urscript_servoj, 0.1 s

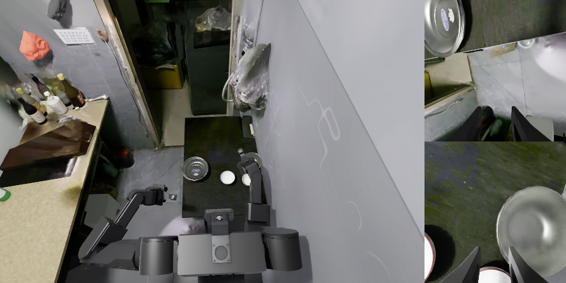R joints -21 -3 -6 -90 5 29 78, 510 -184 93, 53 4 -85, 35 -92 18, 27. L joints 13 -55 -21 115 11 -62 -41, 347 265 129, 43 -27 -86, -86 16 -48, 30. Camera -101 25 1278, 55 -2 -83, -4 -100 -1
servoj([-0.3644, -0.0480, -0.1108, -1.5749, 0.0920, 0.5090, 1.3572]) # right
rq_move(185) # right
servoj([0.2267, -0.9541, -0.3616, 2.0028, 0.1962, -1.0766, -0.7235]) # left
rq_move(180) # left

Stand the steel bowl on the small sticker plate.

servoj([-0.3608, -0.0452, -0.1071, -1.5761, 0.0992, 0.5084, 1.3563]) # right
rq_move(184) # right
rq_move(179) # left
